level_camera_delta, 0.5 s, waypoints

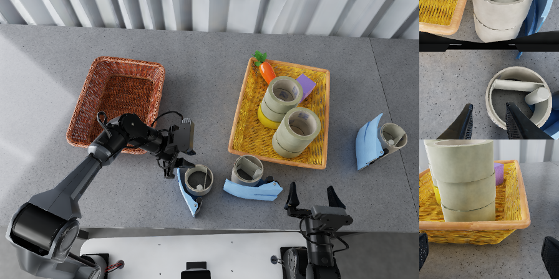R 310 771 195, 6 16 98, 99 8 -8, 100. L -23 768 276, 66 75 -3, -4 0 -100, 31. Camera 868, 4 92 40, 100 -4 0

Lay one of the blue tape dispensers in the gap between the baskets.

L526532497500510498500
